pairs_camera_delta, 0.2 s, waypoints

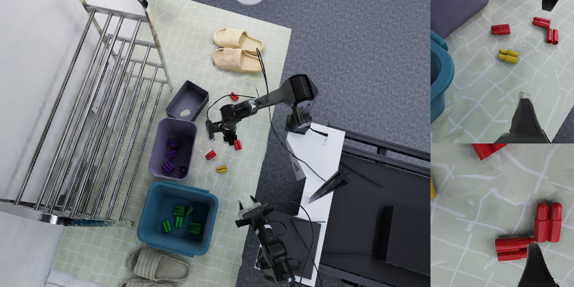R 58 -41 1285, 5 26 97, -14 -95 26, 42. L 115 213 1114, -32 -57 75, 90 -42 6, 43. Camera 1309, 0 -26 -97

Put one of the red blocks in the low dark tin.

R: position x=-2 y=+14 z=+46 rotation rx=+0.4 ry=+3.5 rz=-0.8 grip=+1 | L: grip=-1
